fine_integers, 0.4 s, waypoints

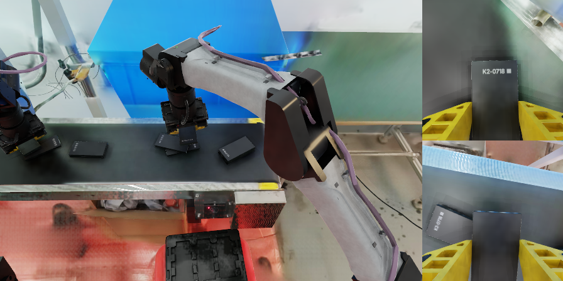R 401 28 63, 23 -2 -97, 18 -98 6, 44. L 397 457 20, 24 32 -92, 71 -70 -5, 43. Camera -53 -5 577, 62 -4 -78, -4 -100 3
40065,2817,6320,30662,2828,3519,4436,39658,45675,1999,-26740,-10982,-5177,4342

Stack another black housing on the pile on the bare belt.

38900,-777,8713,30248,-2855,3980,3294,39658,45675,2000,-26740,-10982,-5177,3410
